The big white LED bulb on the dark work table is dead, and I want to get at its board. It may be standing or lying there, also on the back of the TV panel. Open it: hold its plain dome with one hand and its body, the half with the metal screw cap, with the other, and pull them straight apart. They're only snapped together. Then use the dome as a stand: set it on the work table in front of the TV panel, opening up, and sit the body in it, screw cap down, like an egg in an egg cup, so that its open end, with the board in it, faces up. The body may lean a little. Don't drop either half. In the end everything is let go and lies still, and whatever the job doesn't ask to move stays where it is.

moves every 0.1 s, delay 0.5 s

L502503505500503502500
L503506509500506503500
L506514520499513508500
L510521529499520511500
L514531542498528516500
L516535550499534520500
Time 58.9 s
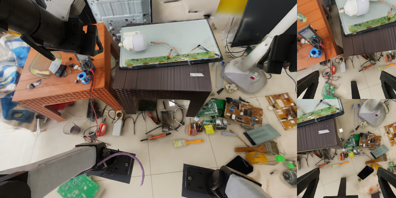C564 R572569296512590542598496480090 L454567318507589546598502481090

L517538557500538522500
L517536561501541523500
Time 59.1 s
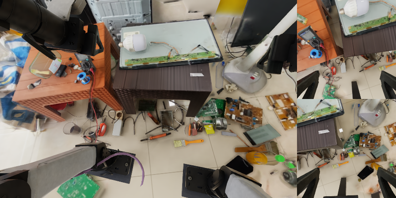C564 R572569296512590542598496480090 L454568319507589546598503479090

L517531564503542523500
L518528565503543523500
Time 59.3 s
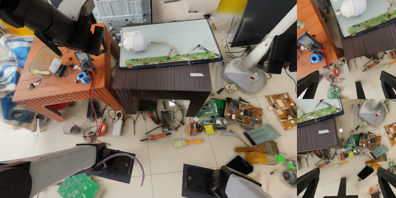C564 R572569296512590542598496480090 L456571323507590544595508469090

L519529564502543523500
L519532562500543523500
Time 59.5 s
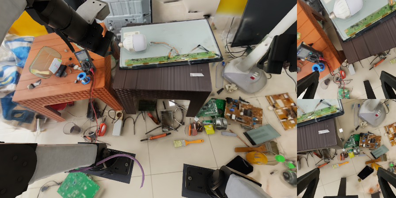C564 R572569296512590542598496480090 L457579330506592539587514454090

L516530553499539521500
L513527544498535518500
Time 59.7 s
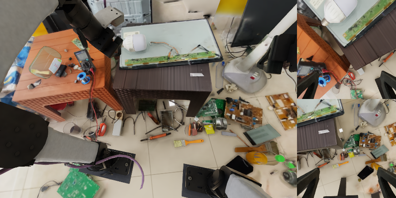C564 R572569296512590542598496480090 L459586339504593536575521437090

L508519530498527514500
L505513519498521511500
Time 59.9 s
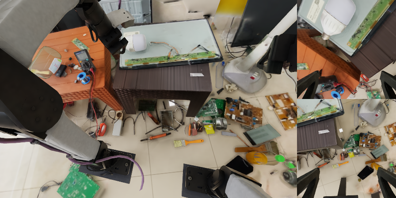C564 R572569296512590542598496480090 L461592350501593536557529423090

L502508506497513508500
L502505499497508505500
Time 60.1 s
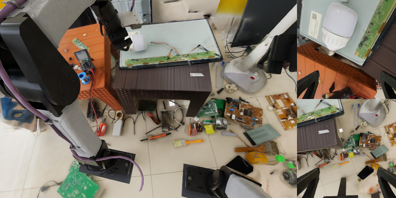C564 R572569296512590542598496480090 L463598361499593535537533413090

L501504496496505503500
L501504495496503502500
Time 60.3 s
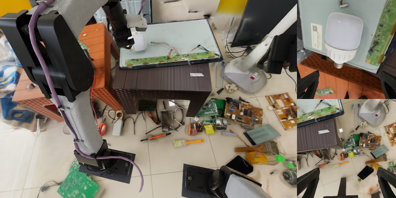C564 R572569296512590542598496480090 L465602369497593536520536409090

L501504496496502501500
L501505495496501501500
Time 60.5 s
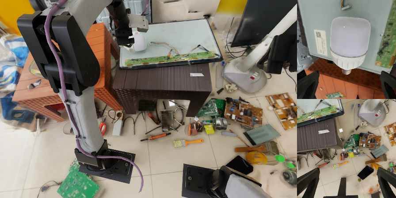C564 R572569296512590542598496480090 L465603373496593537511538408090

L501506496497501501500
L501504496
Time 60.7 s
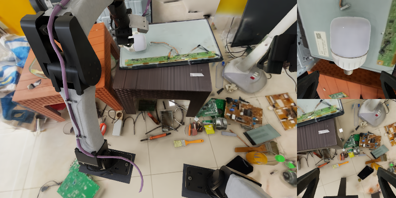C564 R572569296512590542598496480090 L465603374495593537506538408090

L501502498
L500502499
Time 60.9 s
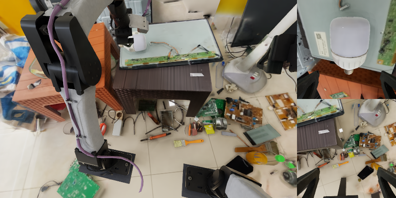C564 R572569296512590542598496480090 L465603374495593537504537407090

hold
hold
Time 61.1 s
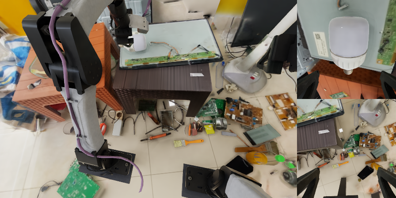C564 R572569296512590542598496480090 L465603374495593536504536407090

hold
L500505501
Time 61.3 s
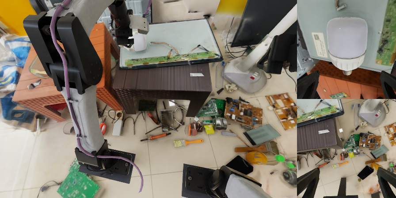C564 R572569296512590542598496480090 L465604373495593536503536407090

L500509503
L499519506
L498527510
L498530513
L499528514
L499521514
L498517513
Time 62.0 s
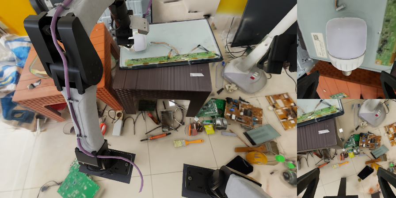C564 R572569296512590542598496480090 L465605373495594535503535406090

L498516510
L497516510
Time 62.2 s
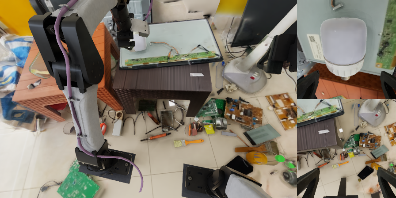C564 R572569296512590542598496480090 L465609374494594533503534406090

L497513507
L496511506
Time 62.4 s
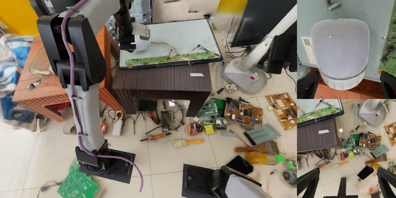C564 R572569296512590542598496480090 L465613376494594533502533406090

L496506505
L496504504
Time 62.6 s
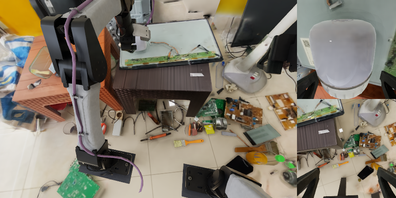C564 R572569296512590542598496480090 L466616377494594534502534406090

L496503503
L496502503
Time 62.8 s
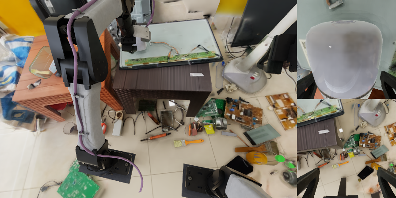C564 R572569296512590542598496480090 L466618378494594534502534406090

L496502503
L496503502
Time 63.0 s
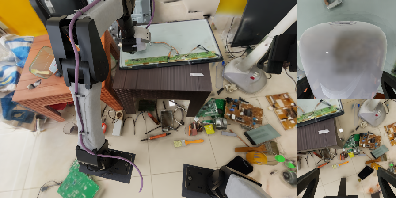C564 R572569296512590542598496480090 L466619379494594534502534406090

L496503502
L498502501
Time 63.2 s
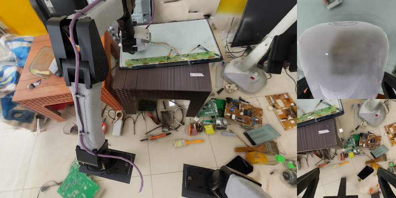C564 R572569296512590542598496480090 L466619379494594534502534406090

hold
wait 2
R499501501500499501500 L501500500500500499468
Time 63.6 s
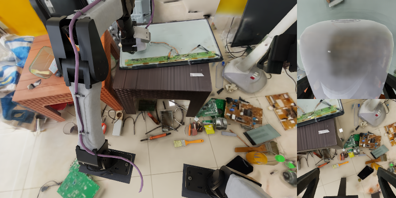C564 R572569296512590542598496480090 L465620379494594535502535406090

R497502502499498502500 L501500500500500499468
R494505505498495505500 L501500499499500499480
